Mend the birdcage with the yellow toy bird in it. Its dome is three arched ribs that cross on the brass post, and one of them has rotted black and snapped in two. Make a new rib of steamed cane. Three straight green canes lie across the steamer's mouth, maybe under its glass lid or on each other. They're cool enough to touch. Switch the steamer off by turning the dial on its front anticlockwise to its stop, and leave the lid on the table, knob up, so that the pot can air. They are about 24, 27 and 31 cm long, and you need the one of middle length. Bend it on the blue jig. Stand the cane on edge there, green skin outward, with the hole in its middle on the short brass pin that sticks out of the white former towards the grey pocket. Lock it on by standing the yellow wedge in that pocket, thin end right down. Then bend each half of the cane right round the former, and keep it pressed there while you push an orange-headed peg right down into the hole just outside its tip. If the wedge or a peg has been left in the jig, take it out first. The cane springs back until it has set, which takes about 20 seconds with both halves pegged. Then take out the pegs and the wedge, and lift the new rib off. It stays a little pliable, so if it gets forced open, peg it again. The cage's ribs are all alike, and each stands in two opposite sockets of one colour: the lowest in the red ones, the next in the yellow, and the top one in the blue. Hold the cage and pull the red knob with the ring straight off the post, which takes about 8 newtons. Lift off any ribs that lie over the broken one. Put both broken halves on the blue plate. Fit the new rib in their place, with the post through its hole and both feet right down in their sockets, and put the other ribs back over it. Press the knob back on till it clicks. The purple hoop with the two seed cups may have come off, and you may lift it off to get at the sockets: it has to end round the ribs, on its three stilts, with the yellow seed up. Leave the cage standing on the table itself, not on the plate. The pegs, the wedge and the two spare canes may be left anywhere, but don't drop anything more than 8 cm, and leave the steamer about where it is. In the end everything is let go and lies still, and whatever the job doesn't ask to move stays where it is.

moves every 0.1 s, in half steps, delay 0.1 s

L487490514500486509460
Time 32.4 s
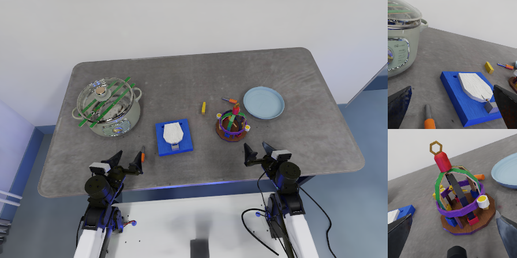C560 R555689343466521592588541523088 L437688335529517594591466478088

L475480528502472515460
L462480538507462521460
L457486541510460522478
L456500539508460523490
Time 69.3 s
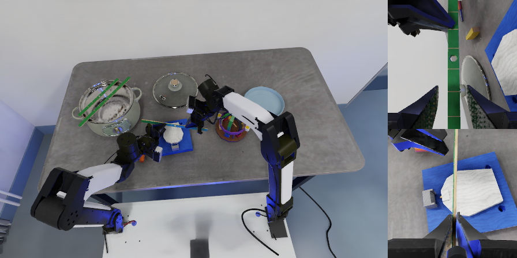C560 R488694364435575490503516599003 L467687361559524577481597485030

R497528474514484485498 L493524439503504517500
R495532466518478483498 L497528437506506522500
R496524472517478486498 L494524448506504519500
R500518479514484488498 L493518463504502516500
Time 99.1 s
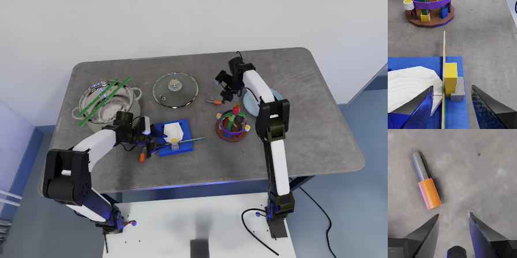C560 R532713416478594524555491583030 L470701352583554512516497401040

R467502498504488500500
R473500501506490499500
R469502499506490499500
R468504497503490498500
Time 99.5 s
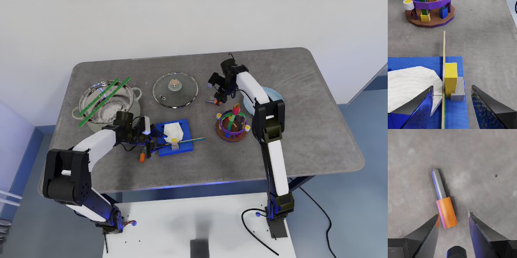C560 R526713416477594525550489586030 L470701352583554512516497401040

R474500499503490498500
R484502500502492499500
R485504497502494499500
R484504496502494499500
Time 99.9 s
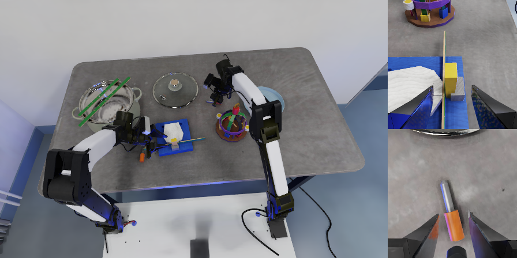C560 R523713416476594526546488588030 L470701352583554512516497401040

R480502497502492499500
R487500501503494501500
R493500499
R497502499
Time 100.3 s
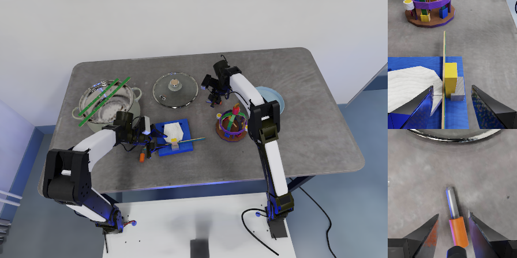C560 R521714415476594525544487589030 L470701352583554512516497401040

R496498500
R497498502
R497496502
R496496500
R496498500
R496498500
R496498500
R496498500
R496498500
R496498500
R497498502
R497498502
hold
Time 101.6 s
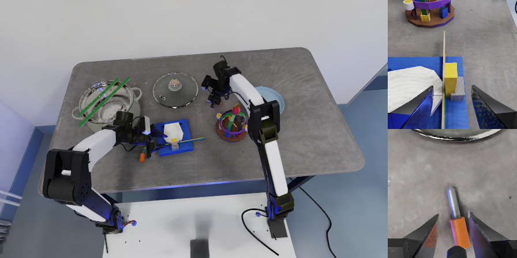C560 R520714415476594526544487589030 L470701352583554512516497401040

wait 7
R495516503500500500495 L500500500500498500500
R488530507500498500495 L498500501
R486542508
R487544510
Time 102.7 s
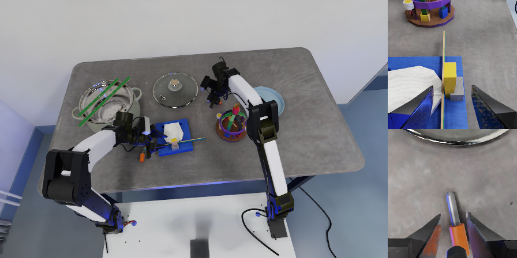C560 R518718416475593526543487590026 L470701351583554512517497401040

R493526508
R498510504
hold
hold
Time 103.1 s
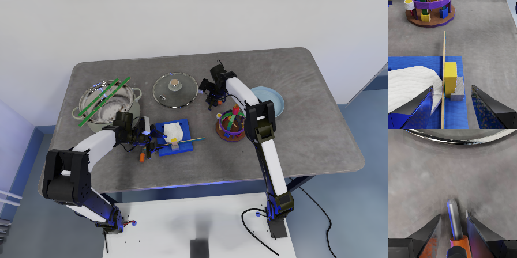C560 R517721417475593526542487590026 L470701352583554513517497401040

R500502500500502500475 L504484491503484505500
R502502499500502500475 L509468479506468510500
R500474488497502499489 L510460478508460514500
R498446476495504499491 L508466482505456513500
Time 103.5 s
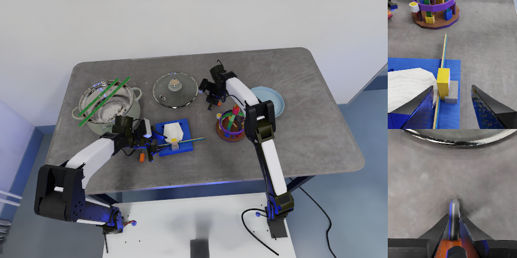C560 R517721417475593525542487590010 L471695348578557526530503405040

R497448479497504499491 L502482492500468509500
R488448470494510501491 L501488495502474508500
R482454457487518501491 L501492490503474510500
R476448442482520501491 L504486486505472509500
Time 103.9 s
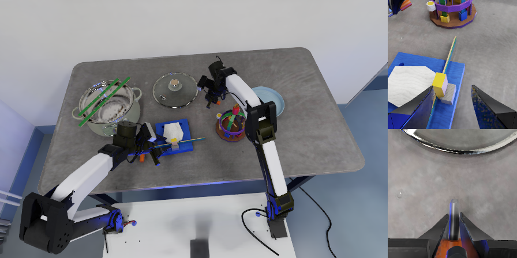C560 R515712411476594522546491588010 L472692344568561540546507411040

R484458461488516500491 L500490496503478505500
R486464460487518501491 L500490496504476507500
R480466449482522501491 L503490489505474509500
R478456441480524502491 L502486487505470509500
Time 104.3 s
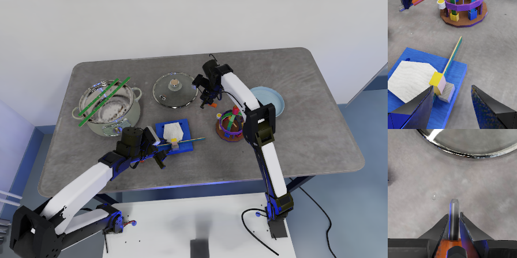C560 R510705403477596516555500583010 L474689342560562551557511419040

R468456435480524502491 L499490487503466510500
R468464431479526503491 L498490485504466511500
R472472435479524503491 L498488488506468510500
R471472436479526503491 L498486488508466509500
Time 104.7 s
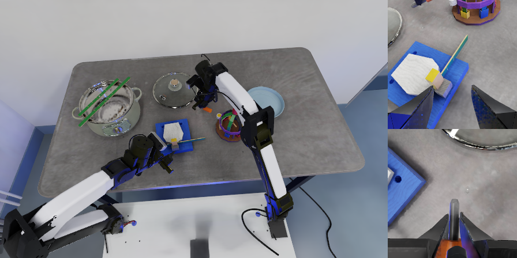C560 R503699391477597507565510575010 L475688337546564561569517430040

R470474434477526504491 L499484487508464509500
R471476436479524503491 L498486488507466508500
R471476436479526503491 L495488487505466509500
R470478434478528501491 L496488484506464510500
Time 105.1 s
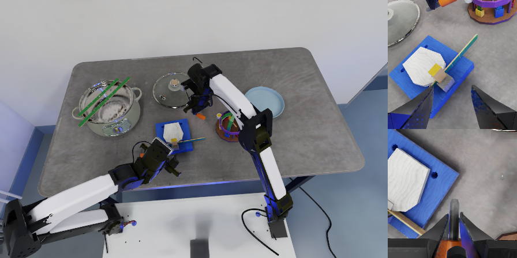C560 R497696381475597499574520565010 L476686334533564569578522442040

R471480436479524503491 L495488487508466509500
R470482434479524503491 L495490487508466509500
R470482434478526501491 L496490484508464509500
R471482441480526502491 L496490484508468509500
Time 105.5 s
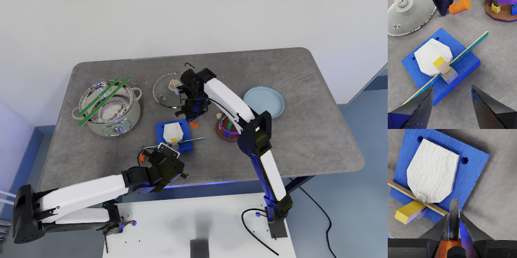C560 R490693368473595489582529549010 L477684330513564576587529460040

R471486436480526502491 L493492483510466510500
R469488437479526503491 L495492482510466510500
R467490443480524502491 L494494485510468510500
R467498443480524502491 L494496485510468510500
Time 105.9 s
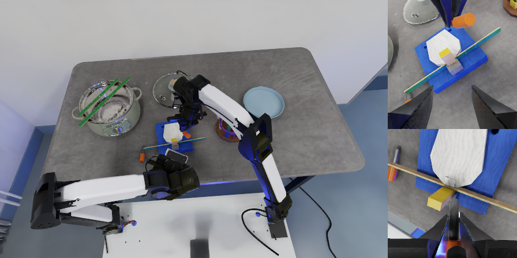C560 R484692357470593481587535534010 L478684326497563578590535475040

R467504443480526502491 L496498484510470510500
R467504445483524503491 L495500482510472510500
R479498468490518503491 L492496491511482507500
R485500478492514502491 L492496502510490506500
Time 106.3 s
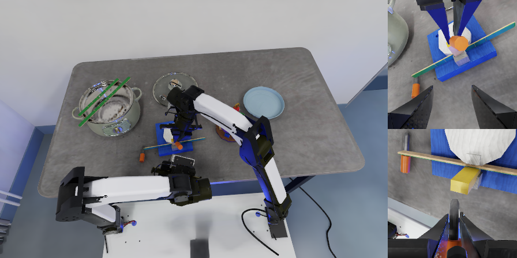C560 R477694345466590473590539517010 L478686322480560577591540493040

R486504480494514501491 L493494508509494504500
R487508477493512499491 L494496510507496505500
R487504477494510501491 L494496510507496505500
R490500483497510502491 L494496510507498505500
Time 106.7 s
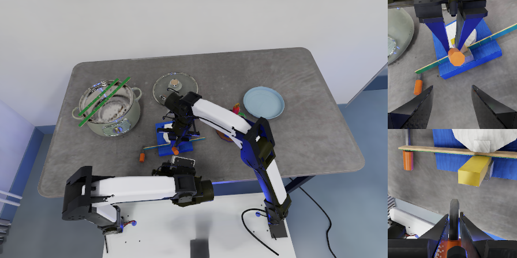C560 R475696341464588471591540509010 L478686323477559577591540497040

R494498490497508502491 L496496509506498506500
R492498491498506501491 L496496509506498506500
R494500490497506499491 L495496507506498506500
R496500489497506499491 L495496507506498506500
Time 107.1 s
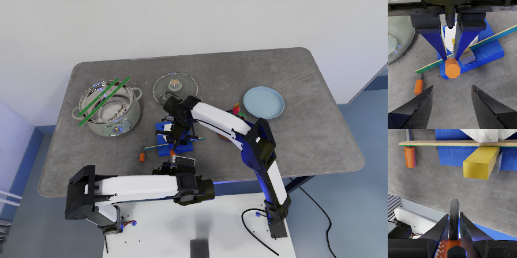C560 R473697338462587470591541505010 L478687323475559577591541498040

R497498490498506501491 L495496507507498505500
R498496497 L495494507507500505500
R500494500 L497492506506502506500
R503494501 L496492505506502506500
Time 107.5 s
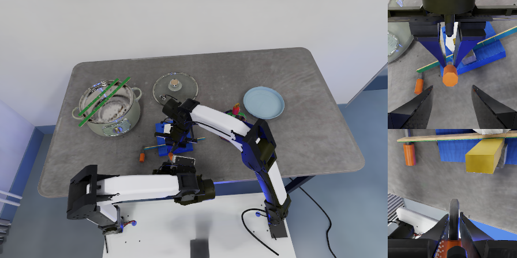C560 R472698337461587469591542502010 L477687323474559577591541500040

R504494502 L496494505505502504500
R504494502 L497492506505500504500
R504494502 L499492505505500504500
R504494502 L498492504505502504500
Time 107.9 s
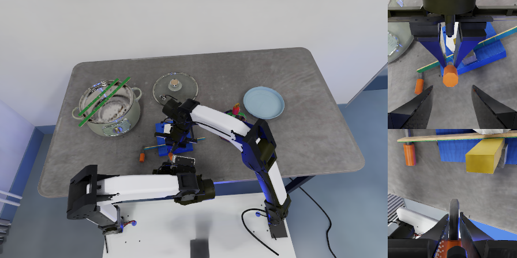C560 R472698337461587469591542502010 L478687324474559577591541500040

R504494502 L496496505506502506500
R504494502 L496494505506502506500
R504496502 L498492504505502504500
L498494504505502504500
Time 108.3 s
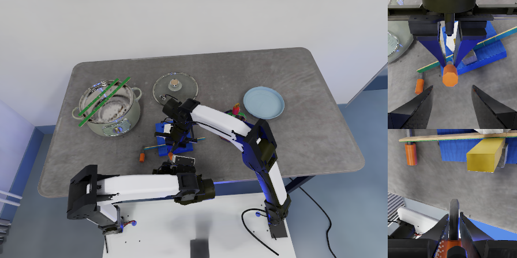C560 R472697337460587470591542502010 L477687324474559577591541500040

L498494504505502504500
L498494504505502504500
L499492505505502504500
L498492504506502503500
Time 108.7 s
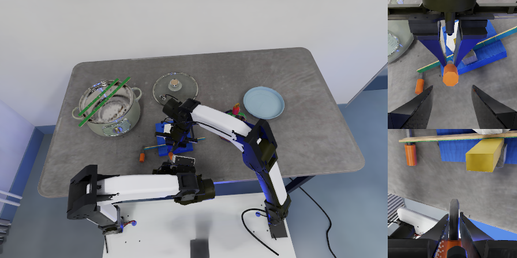C560 R473697337461587470591542502010 L477687324474559577591541500040

L498494504505502504500
L499494503
L499494503
L499494503
L499494503
L499494503
L499494503
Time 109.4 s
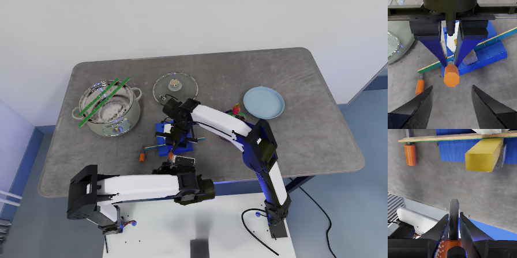C560 R473697337461587470591542502010 L477687324474558577591542500040

L499494503
hold
hold
hold
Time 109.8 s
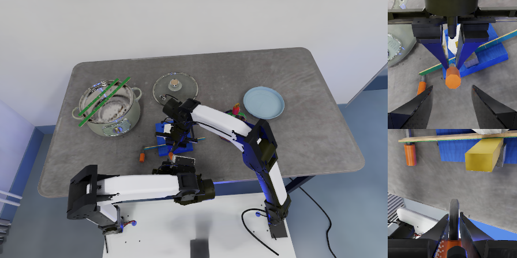C560 R473697337461587470591542502010 L477686324474557578591542500040

hold
R499500498 L496510514498498501496
R498500497 L491520528496496500500
L489528536492496498500
L492528534490496499500
L497518520492498498500
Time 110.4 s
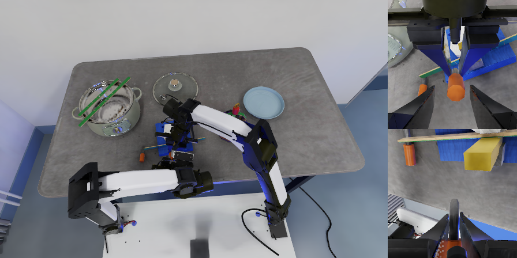C560 R473697337461587470591541502010 L475690330471558576590543501037

L501510506
L501508497496500498463
L501506497498500497463
L501504497498500497478
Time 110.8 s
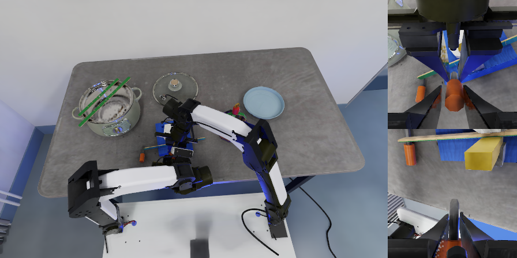C560 R472697337461587470591542501010 L475691331471559575590543501018

L499502498497500499483
L499502498497500499483
L499502498497500499483
R500500500500500500517
R500500500500500500517
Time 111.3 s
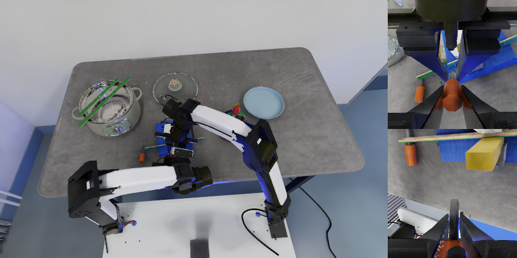C560 R472697337461587470591542501012 L475691331471559575590543501018

R500500500500500500513
hold
hold
hold
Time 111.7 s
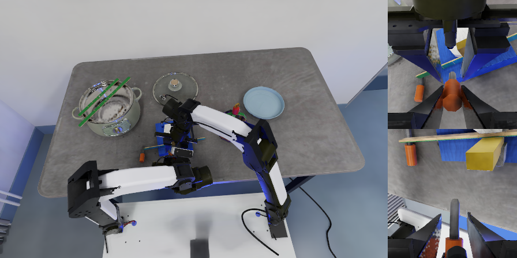C560 R472697337461587470591542501025 L475691331471560575590543500018

hold
R515476510
R528450521
R531444522
R545460523501502506500
R559474519503502514500
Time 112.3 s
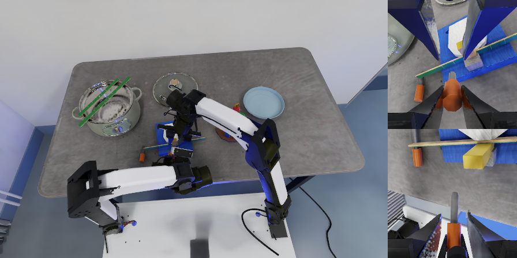C560 R478689341460587472591542501025 L475691331471560574590543500018

R546480515504500516500
R544478525508500518500 L486504508489498493490
R549478525509500520500 L471506514476496486490
R542478522507500517500 L476504514477496488490
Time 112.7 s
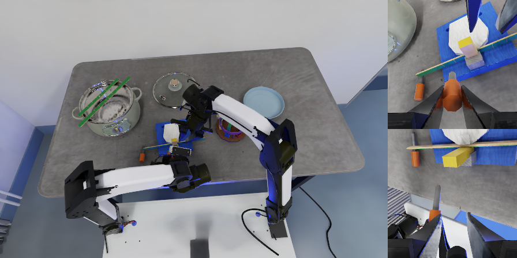C560 R489685344451584475586551500025 L471691332472566570592539500018

R517486513506500510500 L475506512474498487490
R498496501501498506500 L468508516468498484490
R495498499 L461504520463496480490
R496496500 L463508519461498481490
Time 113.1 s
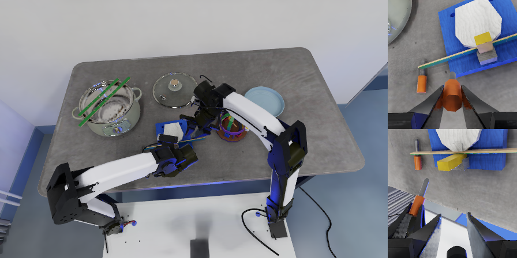C560 R492684347448582478584554500025 L464692336477581554596529498018

R497498499 L464508518460500479490
L464506518460500479490
L464504518463500480490
L463504516463500480490
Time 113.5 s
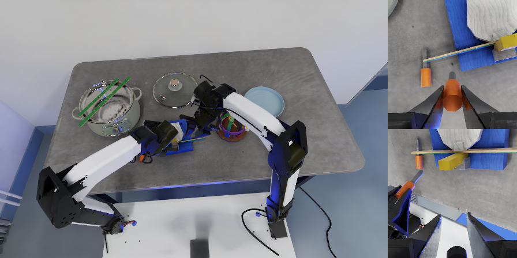C560 R492684346447582477584554500025 L456693340487594533599515496018

L465508515460498479490
L467508514460500479490
L483506507474502487490
L492516502483504491490
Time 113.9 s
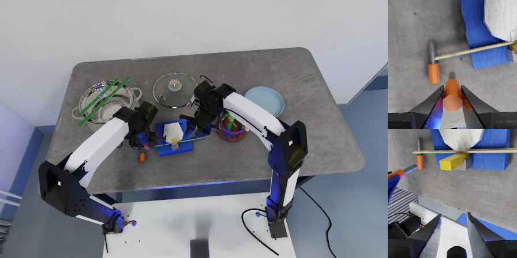C560 R491683346447582477584555501025 L448694343496599511600504498018

L497524502488502491490
L494522506490500494490
L500520504495502496490
L505520504
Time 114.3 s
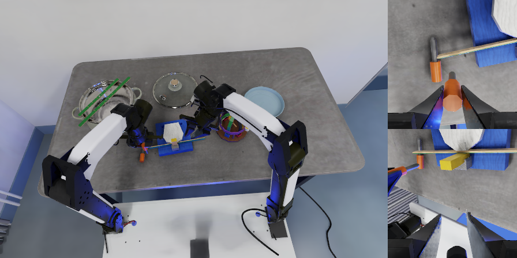C560 R491683346447582477584555501025 L447698343499600505600501497018

L506520503
L506518503
L506518503
L506518503
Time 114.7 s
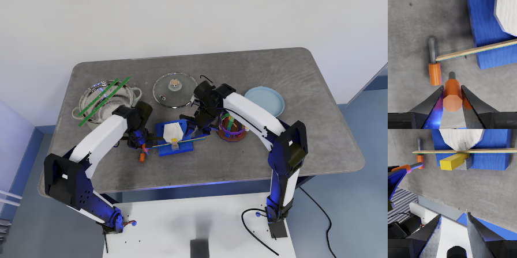C560 R491683346447582477584555501025 L447700343499600505600501497018

L506516503
L506510503
L506506503
L505504501
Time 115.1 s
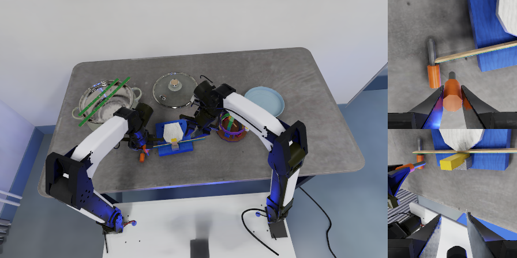C560 R491683346447582477584555501025 L447702343500600505600501497018

L505504501
L504502502
L504502502
hold
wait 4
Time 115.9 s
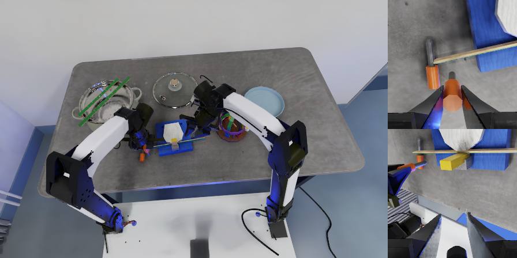C560 R491683346447582477584555501025 L447703344500600505600500497018

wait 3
L494498522
L488496544503500501490
L485498555
L486498556504500502490
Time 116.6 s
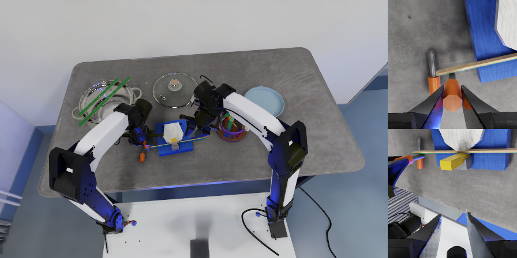C560 R491683346447582477584555501025 L446702351501600507600499497018

L492500555
L497498555
L506496554
L513494555
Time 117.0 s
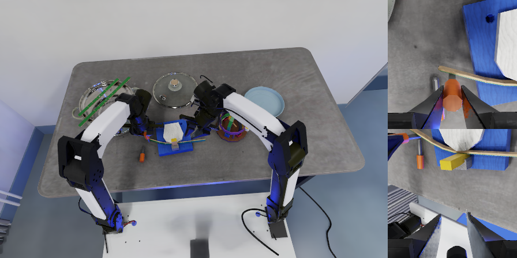C560 R491683346447582477584555501025 L447702361501600507600500497018

L521492553
L526490550503502501490
L530490540
L531492535
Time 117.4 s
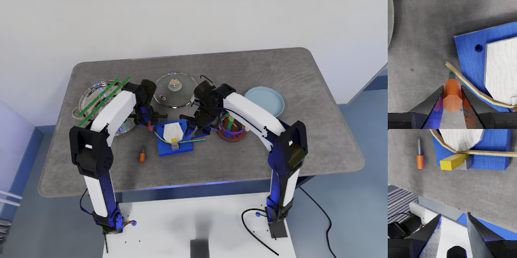C560 R491683346447582477584555501025 L451700371500600508600500495018

L530496529
L530500524
L529500518499498498490
L529502515
